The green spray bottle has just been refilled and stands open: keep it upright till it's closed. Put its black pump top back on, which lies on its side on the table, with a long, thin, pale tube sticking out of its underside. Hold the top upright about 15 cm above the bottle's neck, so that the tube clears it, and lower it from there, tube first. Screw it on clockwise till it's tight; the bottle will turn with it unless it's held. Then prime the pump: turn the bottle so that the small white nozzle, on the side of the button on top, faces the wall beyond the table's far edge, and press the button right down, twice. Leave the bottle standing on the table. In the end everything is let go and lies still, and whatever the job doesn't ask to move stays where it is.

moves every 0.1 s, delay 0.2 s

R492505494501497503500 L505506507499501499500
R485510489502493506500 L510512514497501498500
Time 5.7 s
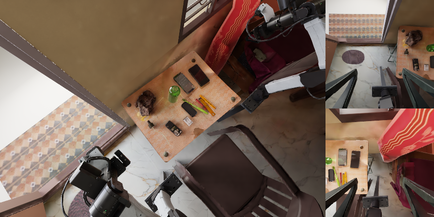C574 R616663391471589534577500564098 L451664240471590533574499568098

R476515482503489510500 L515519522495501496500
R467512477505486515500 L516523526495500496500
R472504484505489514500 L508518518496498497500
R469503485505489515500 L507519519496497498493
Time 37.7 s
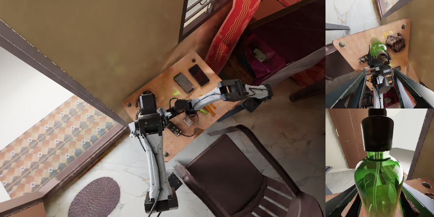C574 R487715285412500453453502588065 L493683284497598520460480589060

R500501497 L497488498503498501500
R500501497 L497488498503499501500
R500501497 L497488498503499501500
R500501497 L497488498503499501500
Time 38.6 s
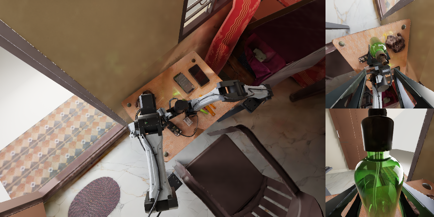C574 R487715285412497453453501588065 L492682284497598521458480589060

L498493498
L498493498
L498493498
L499493498
L499493498
L499494498
L499494498
L499494498
L499494498
L499494498
L499494498
L499495498
L499497499
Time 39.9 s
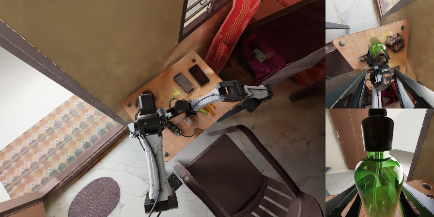C574 R487715285412497453453501588065 L492681283497598521458479588060

hold
hold
hold
L498507503496500499500
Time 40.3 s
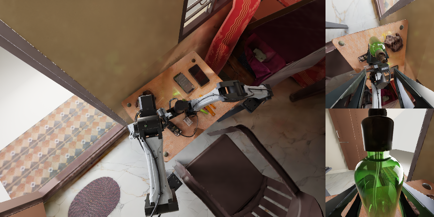C574 R487715285412497453453501588065 L492680283497597523458478588060

L496512505492499499500
L495520507488499498500
L495527509484499497500
L496533506483499497500
L496532504484500497500
L498524500488500498500
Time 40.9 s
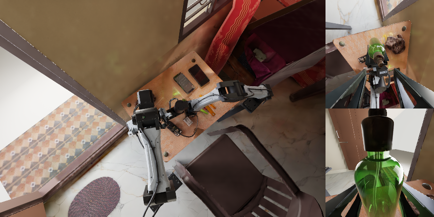C574 R487715285412497453453501588065 L490684286498599515456486589060

L499520500491500498500
L500518500493500499500
L500518500493500499500
L500520500493500499500
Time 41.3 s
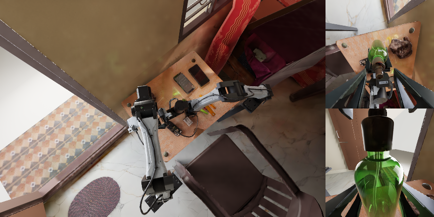C574 R487715285412497453453501588065 L490690287500600505455495589060

L500521500494500499500
L500521499495500499500
L500519499495500499500
L499514501496500499494
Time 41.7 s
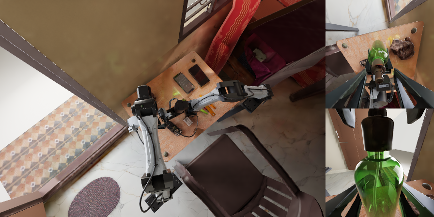C574 R487715285412497453453501588065 L490693287500600503455498589060

L499511502497500500494
L500511501
L500511501497501499500
L500511501497501499500
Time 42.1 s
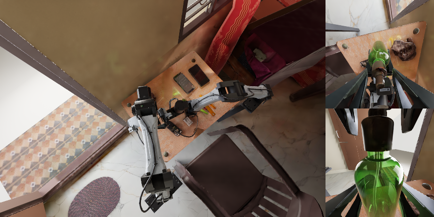C574 R487715285412497453453501588065 L489694287500600502455498589054

L500511500497501499500
L500511500496501499488
L501511500496501499488
L501511500496501499493
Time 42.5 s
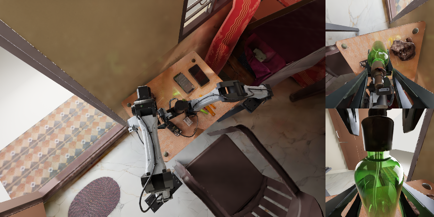C574 R487715285412497453453501588065 L489694287500600502455498589051

L501511500496501499500
L501511500496501499500
L501511500496501499500
L501509499497501499460
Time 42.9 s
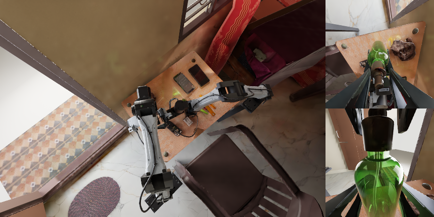C574 R487715285412497453453501588065 L489694287500600502455498589042

L501506499498501500460
L500503500499501500470
L500503502500500500470
L500503501500500500470
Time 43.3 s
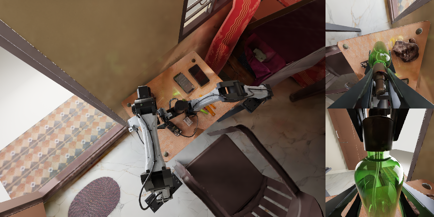C574 R487715285411497454454501589065 L489696287501600499455501589031

L500506501
L500509502
L500509501
L500509501
L500509500
L500509500
L500509500
L500509500
